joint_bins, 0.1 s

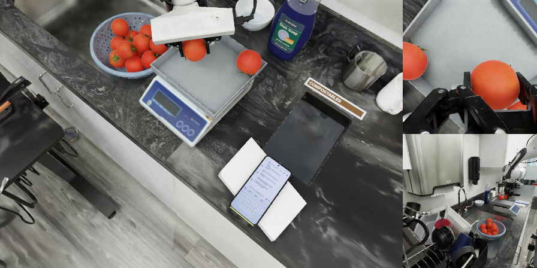R joints -35 26 -8 -111 9 146 -94, 487 -452 159, 14 -9 -99, -67 72 -16, 54. Camera 135 -717 672, 35 22 -91, 63 -78 6

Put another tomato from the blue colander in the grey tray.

125 133 128 136 128 125 126 41
